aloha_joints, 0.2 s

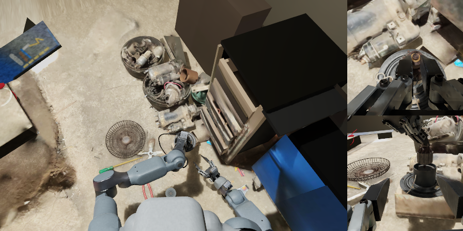R joints -79 48 0 85 29 34 -14, 396 -151 212, 78 61 -12, 62 -79 -1, 62. L joints 23 -72 48 -86 -75 19 -53, 554 -82 220, 70 -22 -68, -29 -96 1, 10. Camera 56 -19 1521, 44 0 -90, -3 -100 -2
[0.402, -1.262, 0.830, -1.501, -1.312, 0.331, -0.927, 0.10, -1.386, 0.844, 0.001, 1.478, 0.514, 0.586, -0.245, 0.61]

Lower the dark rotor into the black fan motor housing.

[0.403, -1.263, 0.831, -1.496, -1.310, 0.327, -0.924, 0.00, -1.387, 0.844, 0.001, 1.477, 0.513, 0.584, -0.245, 0.62]
